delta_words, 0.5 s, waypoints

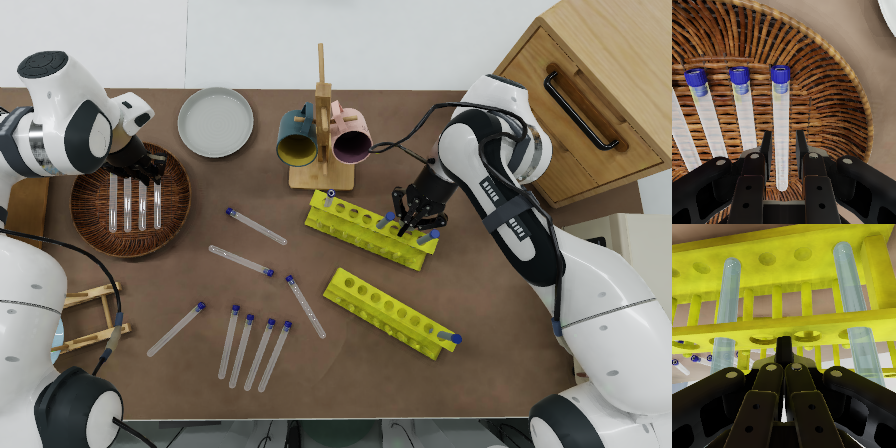R 162 793 116, -36 73 -58, 85 0 -53, 0. L -403 844 239, 2 97 -23, 100 -1 6, 23. Camera 897, 2 99 16, 100 -2 0

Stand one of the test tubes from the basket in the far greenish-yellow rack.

R down 13 away 1 cw 1 tipright 1 close 1 L left 1 down 37 away 1 tipaway 0 close 1
